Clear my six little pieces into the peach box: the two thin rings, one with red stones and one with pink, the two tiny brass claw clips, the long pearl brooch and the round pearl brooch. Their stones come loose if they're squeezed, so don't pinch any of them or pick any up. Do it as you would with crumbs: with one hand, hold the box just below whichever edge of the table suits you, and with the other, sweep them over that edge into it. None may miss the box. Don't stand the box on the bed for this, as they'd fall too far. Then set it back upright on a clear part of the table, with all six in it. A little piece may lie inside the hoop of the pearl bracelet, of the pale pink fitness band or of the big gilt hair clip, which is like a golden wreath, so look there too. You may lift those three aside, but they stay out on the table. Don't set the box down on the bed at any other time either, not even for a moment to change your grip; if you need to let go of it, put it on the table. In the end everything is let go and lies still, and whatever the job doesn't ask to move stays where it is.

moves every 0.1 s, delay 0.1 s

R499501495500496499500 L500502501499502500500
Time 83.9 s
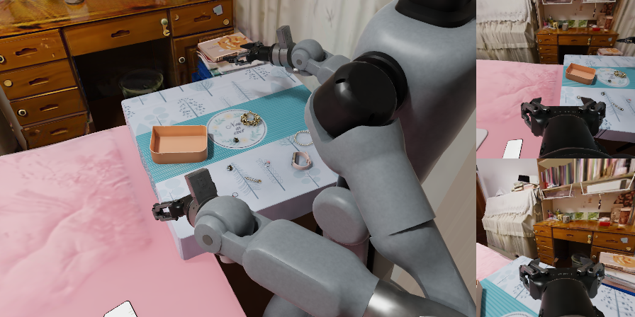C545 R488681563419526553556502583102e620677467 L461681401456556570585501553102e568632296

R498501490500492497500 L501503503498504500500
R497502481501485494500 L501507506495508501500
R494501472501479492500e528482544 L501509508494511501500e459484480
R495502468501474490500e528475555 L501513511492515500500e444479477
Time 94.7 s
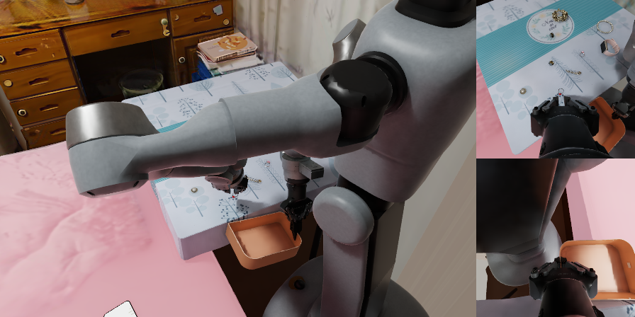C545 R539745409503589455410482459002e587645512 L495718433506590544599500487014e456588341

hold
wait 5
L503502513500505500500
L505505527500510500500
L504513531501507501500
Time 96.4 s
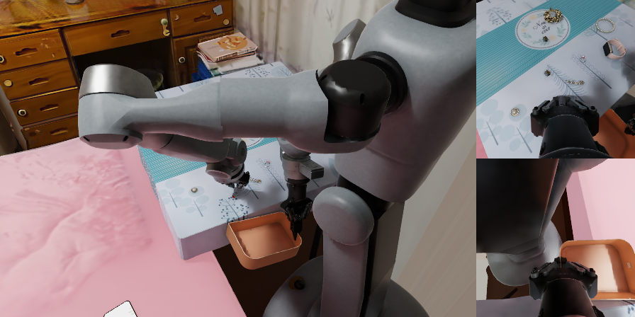C545 R539745409503589455410483459002e587645512 L498727446509589544598501478014e452590365

L499502498
L499502498
L499502498
L499502498
L499502498
L499502498
L499501498
L499501498
L499502498
L499502498
L499501499
hold
L498501494
L497500489
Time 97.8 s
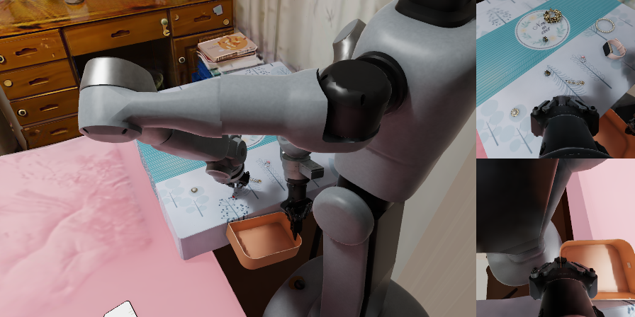C545 R539745409503589455410483459002e587645512 L497727446509589544597501478014e452588366

L496500482499496500500
L497500478499492499500e501496487
L500500478499483499500e501503486
L501500479499475499500
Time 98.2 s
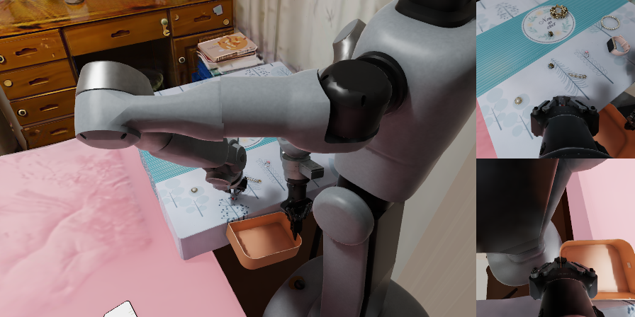C545 R539745409503589455410483459002e587645512 L494727440504589545599502488014e452588362

L508500479500472498500
L510500479500472499500
L514500476500471498500e500518507
L517500473500471498500e499518515
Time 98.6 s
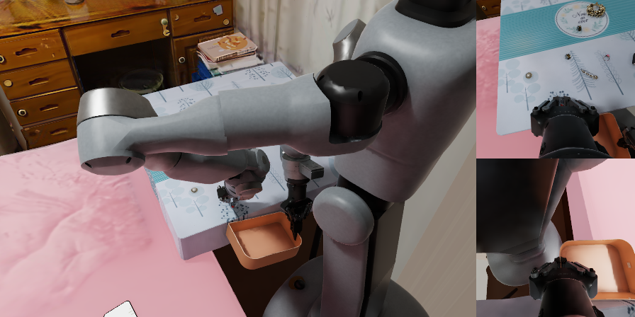C545 R539745409503589455410483459002e587645512 L493727431485589543596503529014e453595356

L521500471499478498500
L525500471499483498500
L526500471500491498500e500513515
L528500472e499506519
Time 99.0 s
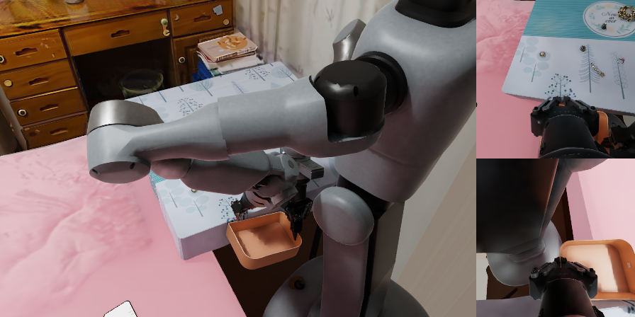C545 R539745409503589455410483459002e587645512 L500727419473589537582501558014e453602360

L518490479
L510478490
L506477510501504499500e497478512
L506483522500508499500e497477526
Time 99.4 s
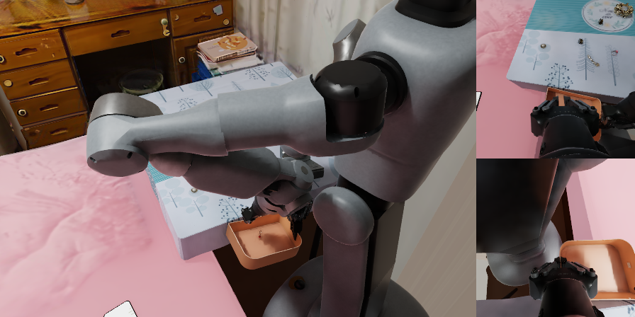C545 R539745409503589455410483459002e587645512 L504723413474590535582502557014e452599364

L504485540501519500500
L504485549501527500500
L500491549502532501500
L499496545502534501500
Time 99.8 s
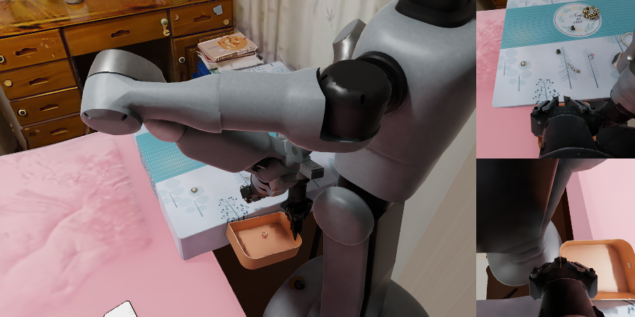C545 R539745409503589455410483459002e587645512 L507718428487590541596501529014e452587374

L497501539501534501500
L497501540501534501500
L495501531500525501500
L494500523501517501500
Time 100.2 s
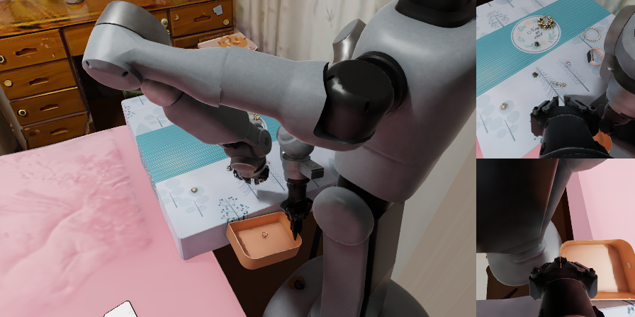C545 R539745409503589455410483459002e587645512 L509718443509590543598500480014e455575383

L498499512501509501500e501497503
L498499505e499501497
L503498502
L504499501
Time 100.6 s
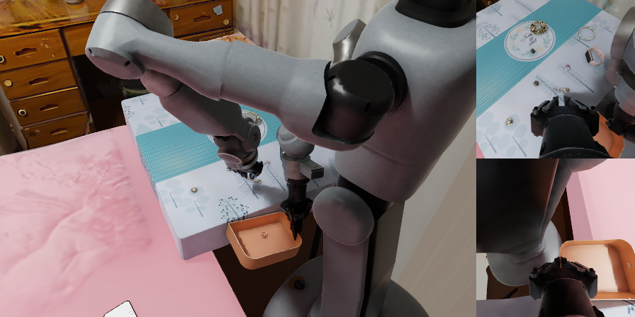C545 R539745409503589455410483459002e587645512 L507718447512590542595502469014e456573386

L504499501
L504499501
L503499501
L502499501
hold
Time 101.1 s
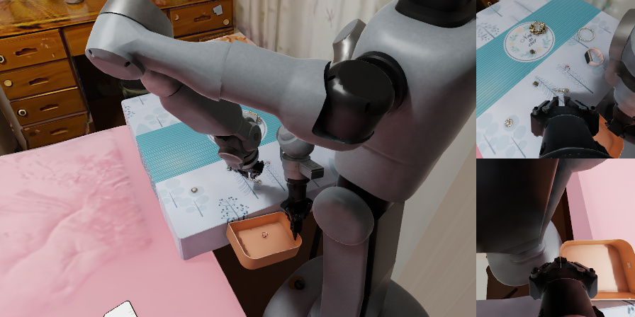C545 R539745409503589455410483459002e587645512 L508718447512590543595502469014e456573386

hold
hold
hold
L505502513500505500516
L510504526500510500516
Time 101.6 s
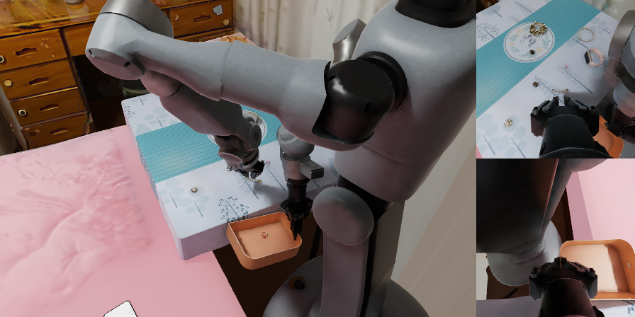C545 R539745409503589455410483459002e587645512 L510718448514590542594501467018e456574389

L508511532501507500511
L505518528
L503519516
L500515511
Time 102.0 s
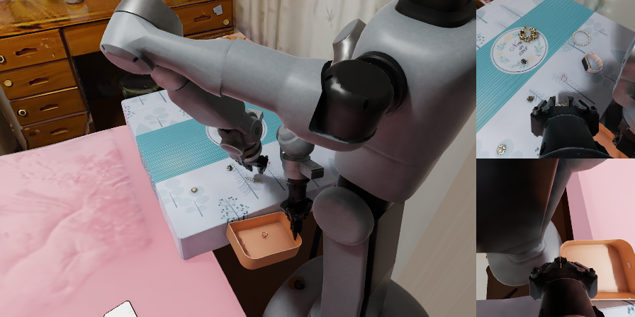C545 R539745409503589455410483459002e587645512 L513723458517590541592500461029e458577397

L498511504
L498506501
L496502496
L494501491
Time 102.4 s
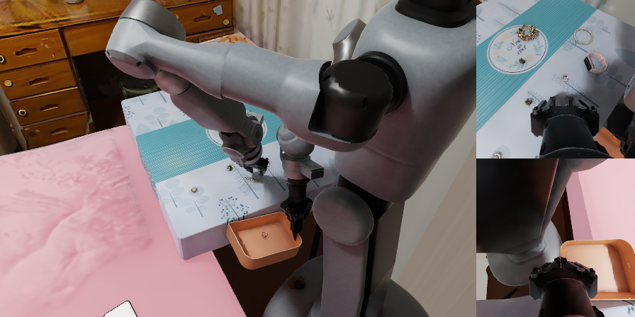C545 R539745409503589455410483459002e587645512 L513726459517589541592501461029e458581399

L492501485
L490500481
L488500475500497501500
L487500471499494501500
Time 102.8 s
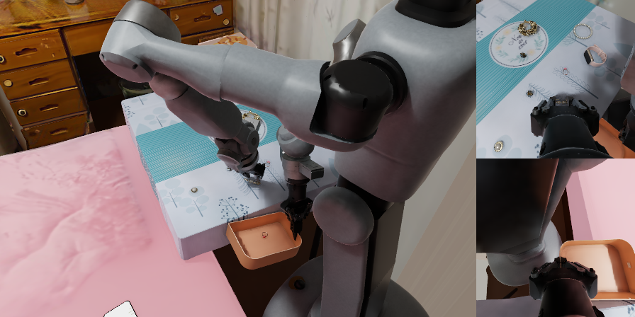C545 R539745409503589455410483459002e587645512 L510727453516589542592501462029e457580394

L489500469499491500500
L489500469500489500500e492504467
L491500467500487500500e493507464
L495500467499486499500
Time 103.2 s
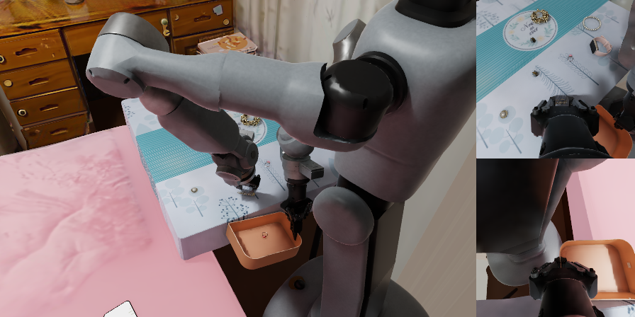C545 R539745409503589455410483459002e587645512 L504727441509589544597502475029e454581383

L498500467499485499500
L498500467500484500500
L502501464500484499500
L503500464499485499500
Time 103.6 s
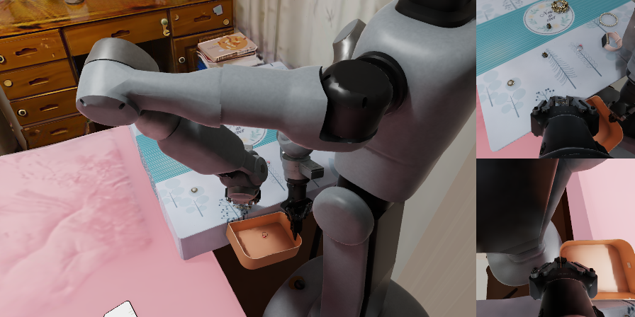C545 R539745409503589455410483459002e587645512 L502727428499589545600502497029e452584371

L504500464499491499500
L506500465500497499500
L502490475
L500478489
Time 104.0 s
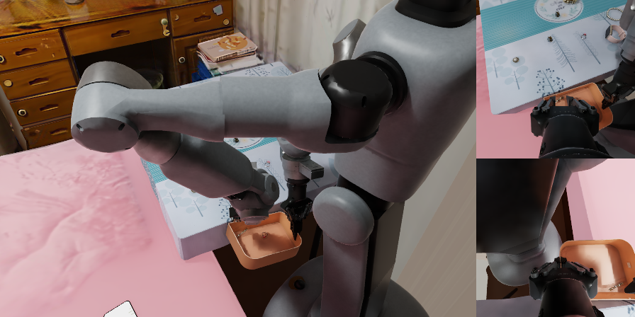C545 R539745409503589455410483459002e587645512 L503726413496590544600501508029e452585360

L502478508501502500500e503483489
L505486517500505500500e501491501
L506488537501512501500
L509487551501519501500
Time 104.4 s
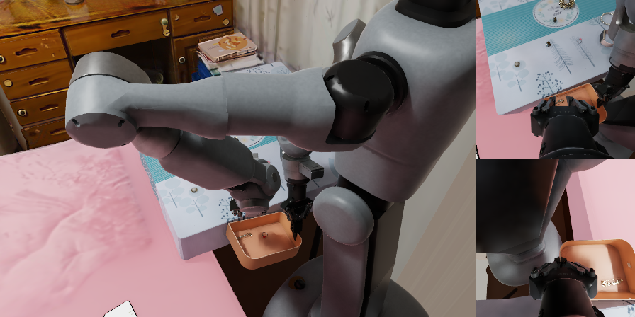C545 R539745409503589455410483459002e587645512 L505720417499590543600500502029e453579359

L508491560501527501500
L507497561501531501500
L504500562502532502500e507489552
L503501562502533502500e510493551
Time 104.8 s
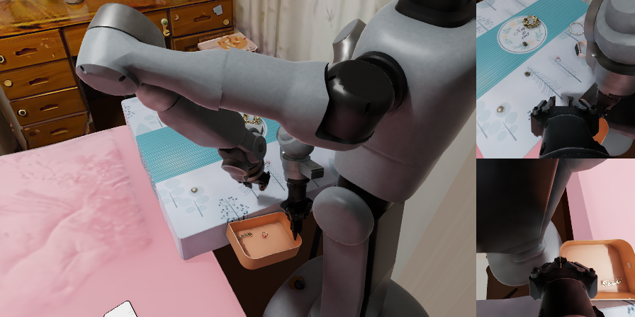C545 R539745409503589455410483459002e587645512 L513717439517590541593499463029e455573380

L503502560501531502500
L502503559501530502500
L501502545501522501500
L496501534502514501500
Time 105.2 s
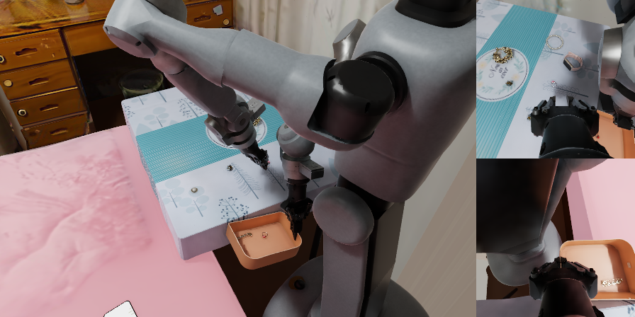C545 R539745409503589455410483459002e587645512 L517717461533590530567500426029e460571400

L497502515501506501500
L497501507e499504501
Le498503497
hold
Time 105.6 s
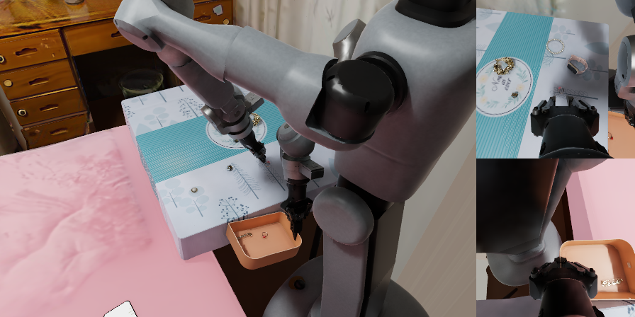C545 R539745409503589455410483459002e587645512 L517718467535590528561501421029e463572405

hold
hold
L510502510500500500484
L522505518500500500484
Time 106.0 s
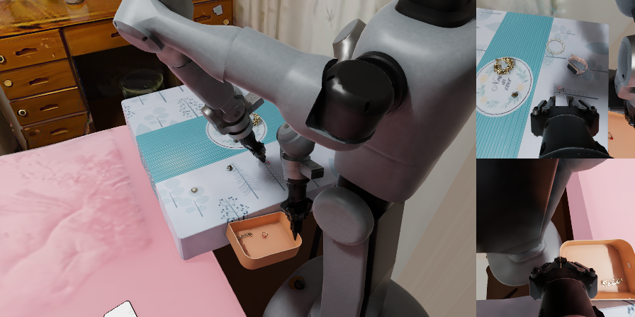C545 R539745409503589455410483459002e587645512 L517718467535590528561501421027e463573406

L526511520500501500489
L522518517e502529514
L512519511e498529505
L507516507
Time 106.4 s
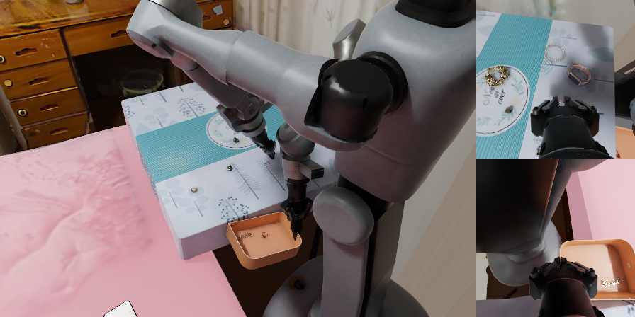C545 R539745409503589455410483459002e587645512 L527723473535590527560501420014e465580412

L499510503
L498506501
L494502498
L491501494e494503489
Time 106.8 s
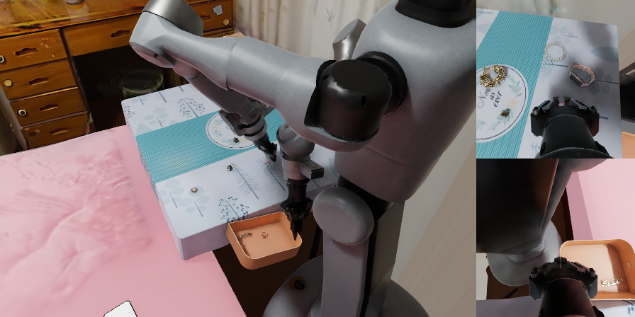C545 R539745409503589455410483459002e587645512 L527727475535590528560501420014e464584413

L486501489500497500500e490502483
L485501487500494500500
L483501482500485500500
L480500479499477500500
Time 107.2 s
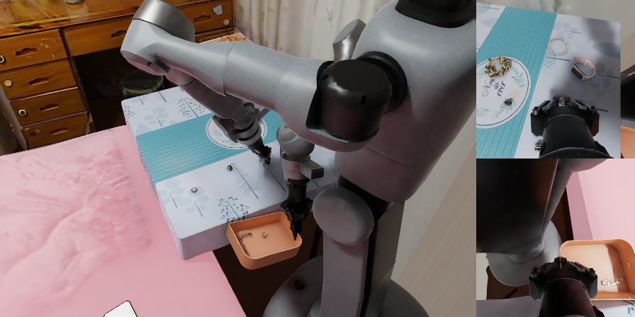C545 R539745409503589455410483459002e587645512 L521727472532589531567502425014e461585406

L484501474499476499500
L489500474499478499500
L491500472499480499500
L492500472499482499500e494502476
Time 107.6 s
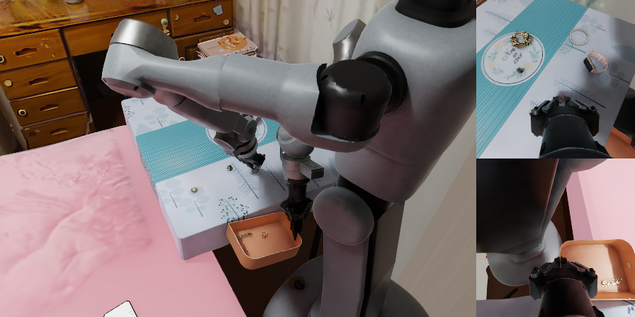C545 R539745409503589455410483459002e587645512 L512727463520590540588502452014e455587392

L494501471500484499500e496499480
L493500471500486500500
L494501469499487500500
L497501470499488499500
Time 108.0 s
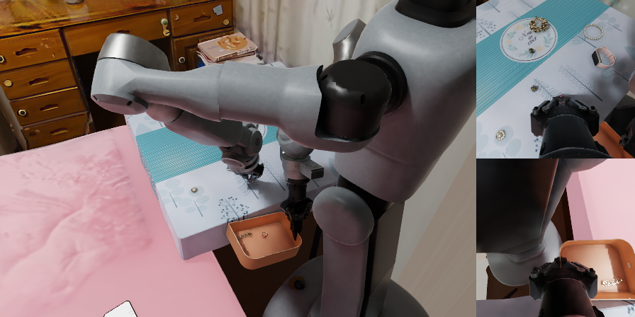C545 R539745409503589455410483459002e587645512 L508727453510589544596502474014e453588382

L499500470499489499500
L498500469499490499500e499498485
L500500469499491499500e499497488
L499501469499491500500
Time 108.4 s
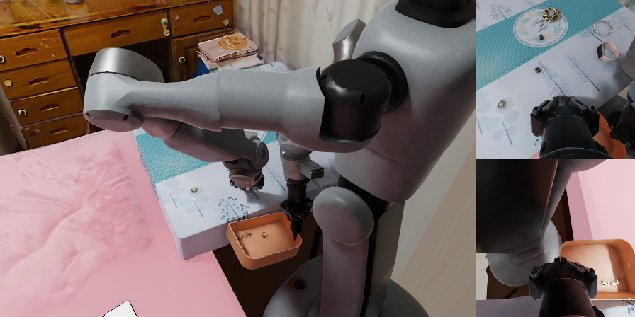C545 R539745409503589455410483459002e587645512 L506727441504589545599501489014e452589374

L500501470500491500500
L502500470500492499500
L504500466499492499500e500501484
L504501464499491499500e501501485
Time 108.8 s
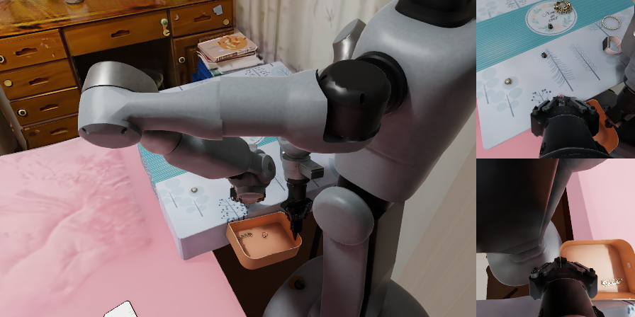C545 R539745409503589455410483459002e587645512 L504727430498589545600502502014e452590365

L505501463499495499500
L505500463
L503489474
L501477488
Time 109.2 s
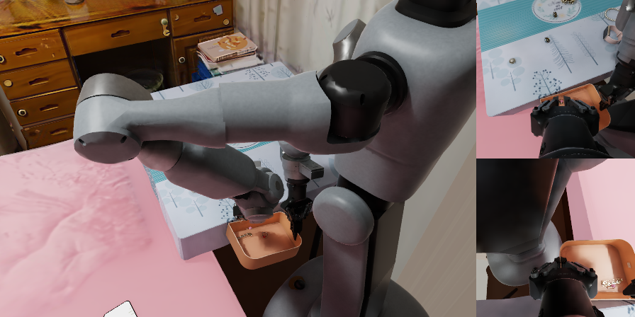C545 R539745409503589455410483459002e587645512 L506727416496590544600501508014e452589358

L499478507500499500500
L497486516498499500500
L490487538495499500500
L485486552492498499500
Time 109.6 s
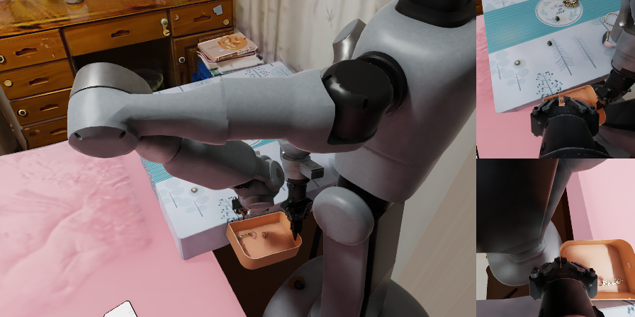C545 R539745409503589455410483459002e587645512 L505720419496592538599500511014e453582360

L480489565491497499500
L477496566488495499500e502495557
L475499567487495500500e506499561
L475500565487495500500
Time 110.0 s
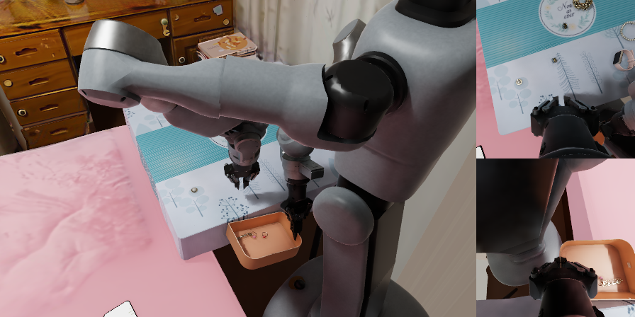C545 R539745409503589455410483459002e587645512 L499718439497598522599499516014e453579378

L479500550491496500500
L483500537495497500500
L491502515496498500500e507496520
L496500508e504495511
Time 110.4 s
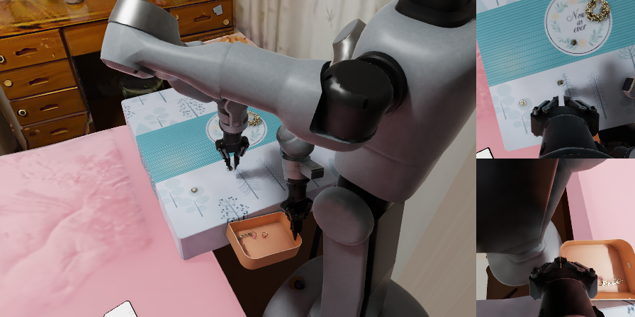C545 R539745409503589455410483459002e587645512 L494718456497600509598501520014e457578395

L497500501
L498500500
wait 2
L496502515501500500495
L495505530501500500495
